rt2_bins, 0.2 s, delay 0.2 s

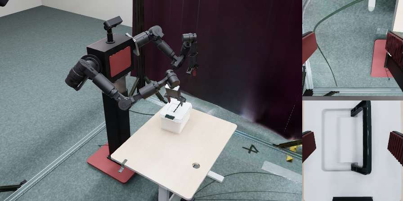R 453 70 190, -5 43 -90, 99 12 0, 86. L 383 466 193, 3 0 -100, 1 -100 0, 86. Camera 1195 -1370 1320, -46 69 -56, 83 55 0

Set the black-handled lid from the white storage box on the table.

0 128 128 128 128 128 128 0 128 128 128 128 128 128 0
